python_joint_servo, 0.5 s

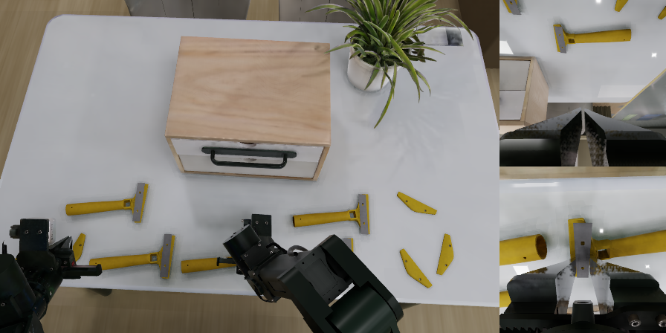R joints 38 136 61 4 12 39, 330 -22 26, 34 7 -94, 4 100 9, 17. L joints 19 72 21 11 15 12, 313 319 235, 75 0 -67, 0 100 1, 3. Camera 154 -14 969, 39 1 -92, 1 -100 -1
right.servo_j([0.663, 2.367, 1.058, 0.073, 0.217, 0.677])
right.gripper.move(0.017)
left.servo_j([0.334, 1.265, 0.367, 0.192, 0.256, 0.207])
left.gripper.move(0.003)

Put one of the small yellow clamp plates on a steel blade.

right.servo_j([0.664, 2.360, 1.060, 0.074, 0.222, 0.676])
right.gripper.move(0.032)
